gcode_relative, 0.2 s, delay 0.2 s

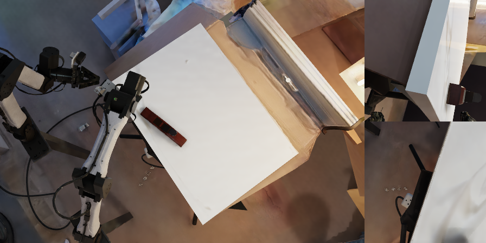R 357 82 143, -8 32 -94, 96 27 1, 77. L 329 251 26, 74 -61 -28, 23 -16 96, 46. Camera 368 -275 1406, 10 14 -98, 82 -57 0

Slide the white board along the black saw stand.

T1 G91 G1 X-0.2 Y0.1 Z-0.3 A0.0 B0.0 C0.0 S78.2
